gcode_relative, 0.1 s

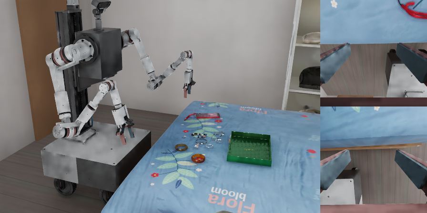R 450 -416 116, 27 0 -96, -3 -100 -1, 78. L 511 412 120, -5 2 -100, -1 -100 -2, 78. Base. Head 0 30. Camera 1182 -1828 888, -34 87 -34, 93 37 0

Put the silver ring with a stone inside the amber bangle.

T1 G91 G1 X0.0 Y0.0 Z0.0 A0.0 B0.0 C0.0 S77.4
M100 (base) 4.3 2.7 0.0
